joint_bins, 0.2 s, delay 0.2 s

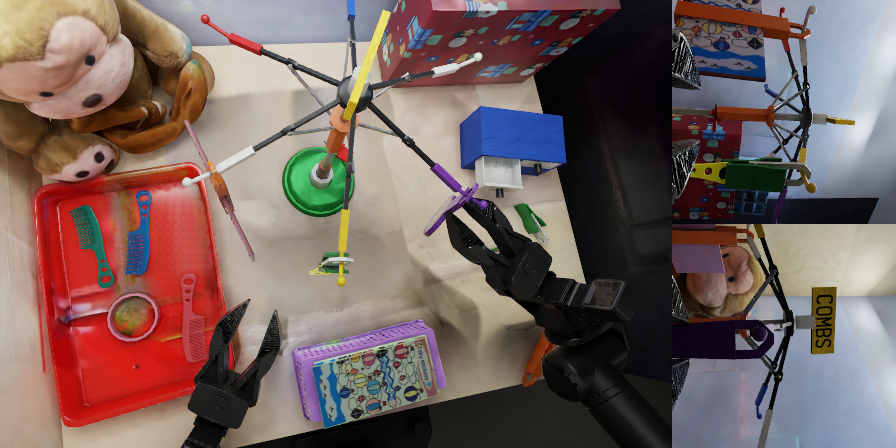R joints 18 -32 17 -96 -32 -36 30, 401 -135 245, 71 68 21, 69 -72 -2, 25. L joints 23 20 -22 -69 31 -71 -29, 303 160 177, 81 -48 35, -52 -85 5, 36. Camera 325 142 731, 16 -19 -97, -15 -97 17

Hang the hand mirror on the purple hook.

88 136 127 169 114 145 179 0 128 128 128 128 128 128 128 98
